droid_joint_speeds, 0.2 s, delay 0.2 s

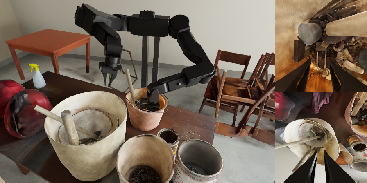R joints -107 13 114 -72 76 32 -76, 578 -88 370, 21 -17 -96, -38 89 -24, 18. L joints 55 -30 -86 91 52 3 -74, 419 106 78, 13 1 -99, -88 -46 -12, 48. Camera 1219 214 798, -80 -20 -56, -24 97 0

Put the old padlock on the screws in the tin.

[0.00, 0.00, 0.00, 0.00, 0.00, 0.00, 0.01, 0.81, 0.01, 0.00, -0.02, 0.00, 0.01, 0.01, 0.01, 0.51]
